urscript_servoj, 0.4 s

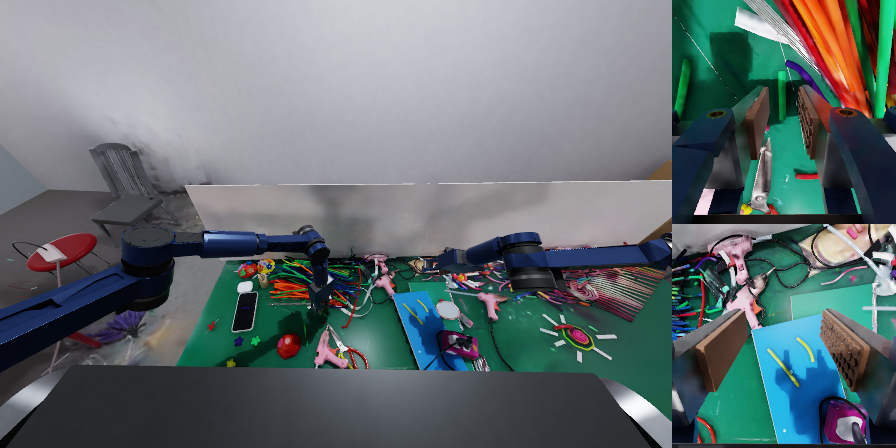R joints -26 20 -127 -137 -49 -84, 449 -329 218, 42 11 -90, -8 -98 -16, 52. L joints 18 99 -38 95 -62 77, 399 46 35, 1 0 -100, 68 -73 1, 21. Torso joints 149. Base. Camera 16 -1 822, 74 0 -67, 1 -100 1
servoj([-0.4602, 0.3422, -2.2225, -2.3834, -0.8471, -1.4606]) # right
rq_move(80) # right
servoj([0.3195, 1.7216, -0.6703, 1.6574, -1.0814, 1.3436]) # left
rq_move(182) # left
set_torso([0.149])
set_base([0.000, 0.000, 0.0000])

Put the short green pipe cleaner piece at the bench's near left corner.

rq_move(78) # right
servoj([0.3268, 1.7294, -0.6584, 1.6608, -1.0759, 1.3477]) # left
rq_move(185) # left
set_base([0.000, 0.000, 0.0007])
